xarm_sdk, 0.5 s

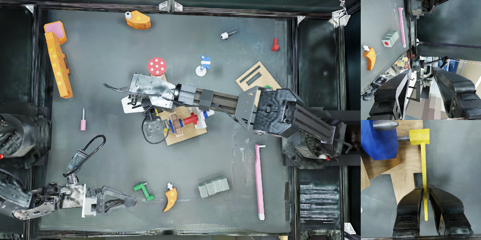R 99 47 26, -14 -15 -98, -28 95 -11, 4. L -148 89 227, 0 -96 -28, 5 -28 96, 36. Camera 10 10 846, 5 -6 -100, 1 -100 6
right.set_servo_cartesian([98.9, 46.8, 25.9, -173.8, -10.0, -164.5])
right.set_gripper_position(58)
left.set_servo_cartesian([-148.3, 89.4, 227.3, 106.4, 3.0, 0.6])
left.set_gripper_position(480)

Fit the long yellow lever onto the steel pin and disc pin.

right.set_servo_cartesian([95.0, 61.2, 28.0, -174.4, -10.0, -165.1])
right.set_gripper_position(0)
left.set_servo_cartesian([-148.3, 89.4, 227.2, 106.5, 3.1, 0.7])
left.set_gripper_position(490)
